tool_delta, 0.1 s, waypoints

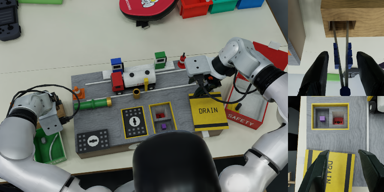R 139 663 378, -49 86 -10, -18 1 98, 39. L -293 752 379, -19 87 46, -93 0 -37, 35. Camera 849, 0 88 47, 100 0 0

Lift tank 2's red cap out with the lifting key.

R500500500500500500501 L501499493500500500501
